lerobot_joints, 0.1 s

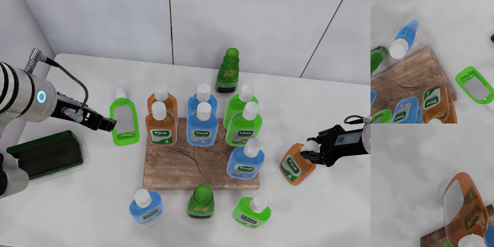R joints 31 63 -120 -92 -90 -55 -33, 377 -203 165, 26 43 -87, -86 51 -1, 30. L joints -40 -40 106 116 86 71 -30, 353 218 317, 37 -21 -91, 47 88 -2, 56. Camera 102 55 764, 48 2 -88, 4 -100 0
{"right_j1.pos": 30.9, "right_j2.pos": 63.3, "right_j3.pos": -120.4, "right_j4.pos": -92.4, "right_j5.pos": -89.7, "right_j6.pos": -55.4, "right_j7.pos": -33.4, "right_grip.pos": 49, "left_j1.pos": -39.8, "left_j2.pos": -40.3, "left_j3.pos": 106.3, "left_j4.pos": 116.3, "left_j5.pos": 85.9, "left_j6.pos": 71.3, "left_j7.pos": -30.5, "left_grip.pos": 90}

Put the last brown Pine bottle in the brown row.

{"right_j1.pos": 31.0, "right_j2.pos": 63.5, "right_j3.pos": -120.4, "right_j4.pos": -92.1, "right_j5.pos": -89.7, "right_j6.pos": -55.2, "right_j7.pos": -34.2, "right_grip.pos": 75, "left_j1.pos": -39.8, "left_j2.pos": -40.3, "left_j3.pos": 106.3, "left_j4.pos": 116.3, "left_j5.pos": 85.9, "left_j6.pos": 71.3, "left_j7.pos": -30.5, "left_grip.pos": 90}
